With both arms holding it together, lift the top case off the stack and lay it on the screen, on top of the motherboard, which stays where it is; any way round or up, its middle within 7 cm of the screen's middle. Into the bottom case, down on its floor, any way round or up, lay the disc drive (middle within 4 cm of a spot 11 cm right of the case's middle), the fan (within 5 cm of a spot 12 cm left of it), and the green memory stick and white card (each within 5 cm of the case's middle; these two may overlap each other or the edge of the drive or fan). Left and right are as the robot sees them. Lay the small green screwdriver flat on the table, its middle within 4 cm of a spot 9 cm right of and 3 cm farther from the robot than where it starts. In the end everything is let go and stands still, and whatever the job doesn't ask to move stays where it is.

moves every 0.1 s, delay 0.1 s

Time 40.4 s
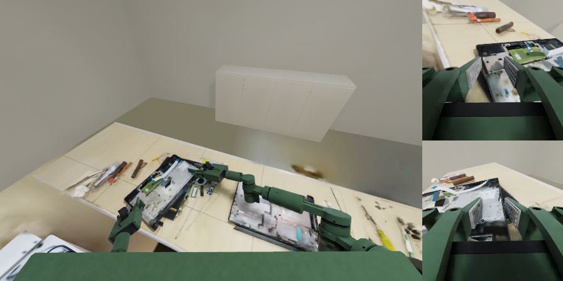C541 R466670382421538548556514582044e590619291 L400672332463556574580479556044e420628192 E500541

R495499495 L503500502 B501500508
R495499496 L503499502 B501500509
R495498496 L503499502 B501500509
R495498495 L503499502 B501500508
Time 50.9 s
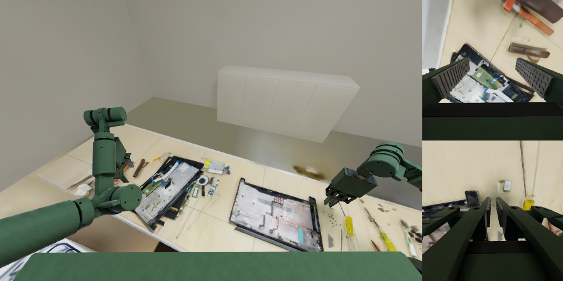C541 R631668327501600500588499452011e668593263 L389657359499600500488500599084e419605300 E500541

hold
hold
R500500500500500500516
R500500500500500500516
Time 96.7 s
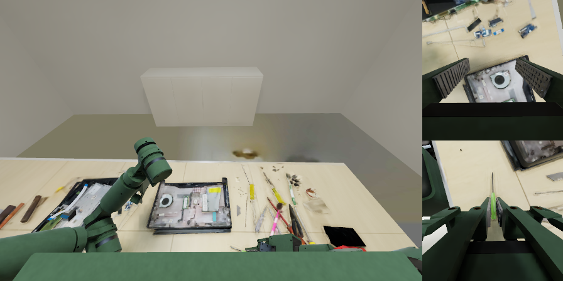C542 R534678283453587517533499594011e647620268 L423653335467594510531501595083e410623292 E500541

R500500500500500500509
hold
hold
hold
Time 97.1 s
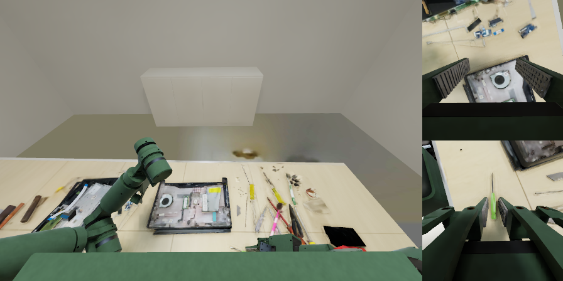C542 R534678283453587517533499594020e648620268 L423653335467594510531501595083e410623292 E500541

R503494499
R506489498
R508480502500500500540
R509472505500500500540
R506467514500500500540
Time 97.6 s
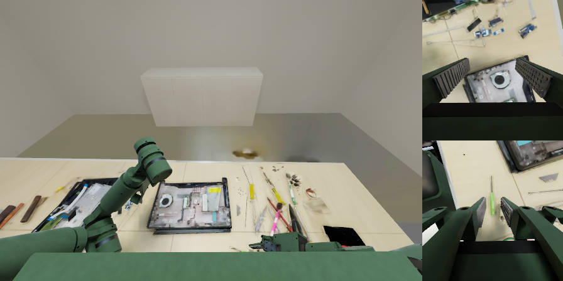C542 R536672283454587517533499595040e649618270 L423653335467594510531501595083e410623292 E500541

R503465521500500500536
R502463525501500501524
R502462526501500501514
R501473519
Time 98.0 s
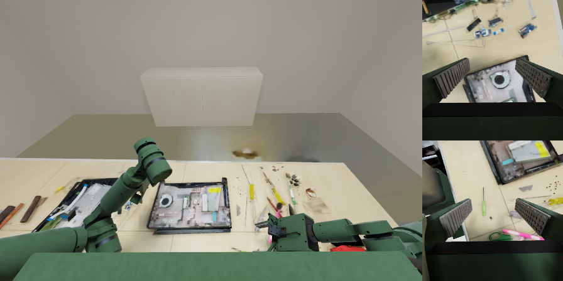C542 R538657291453587516533500595083e648611281 L423653335467594510531501595083e410623292 E500541

R500483512
R500493505
R500498502
hold
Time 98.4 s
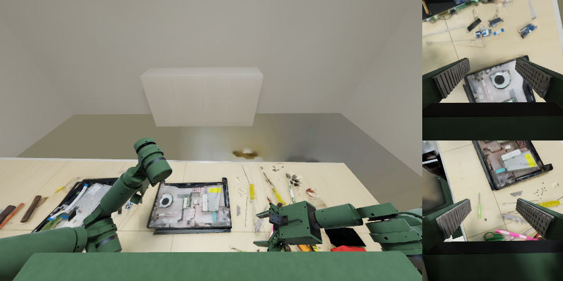C542 R538651296453587517533499594084e647606286 L423653335467594510531501595083e410623292 E500541

hold
hold
hold
hold
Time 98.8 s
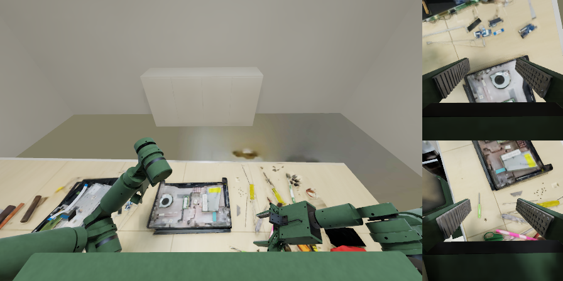C542 R538651296453587517533499595084e647606286 L423653335467594510531501595083e410623292 E500541

hold
hold
hold
hold
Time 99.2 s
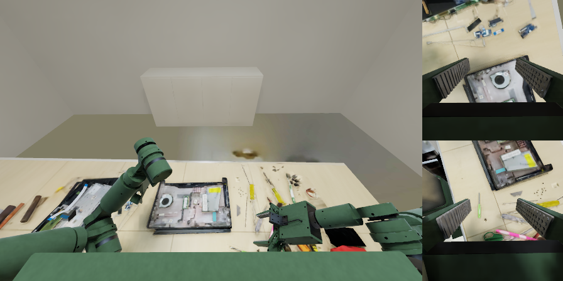C542 R538651296453587517533499595084e647606286 L423653335467594510531501595083e410623292 E500541

hold
hold
hold
hold
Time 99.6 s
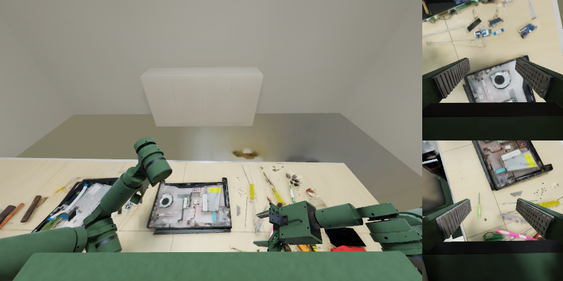C542 R538651296453587517533499595084e647606286 L423653335467594510531501595083e410623292 E500541

done
